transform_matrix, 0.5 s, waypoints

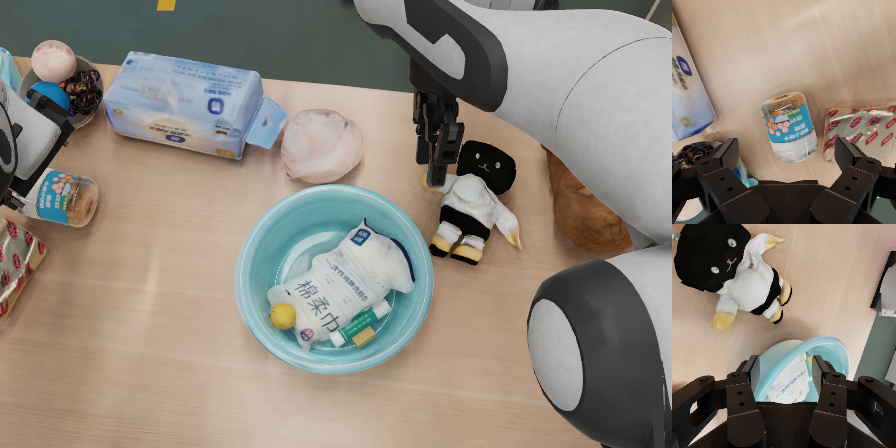R 482 -31 149, -62 -9 -78, -73 -29 62, 47. L 386 443 151, 0 0 -100, -94 33 0, 85. Camera 142 27 1020, 27 5 -96, 18 -98 0
right matrix: 0.277 -0.733 -0.622 0.482 -0.954 -0.288 -0.085 -0.031 -0.116 0.616 -0.779 0.149; gripper: 0.047
left matrix: -0.333 -0.943 0.001 0.386 -0.943 0.333 -0.002 0.443 0.001 -0.002 -1.000 0.151; gripper: 0.085

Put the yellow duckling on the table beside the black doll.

right matrix: 0.537 -0.770 -0.345 0.321 -0.787 -0.604 0.125 0.089 -0.305 0.205 -0.930 0.153
left matrix: -0.333 -0.943 0.001 0.386 -0.943 0.333 -0.002 0.443 0.001 -0.001 -1.000 0.151
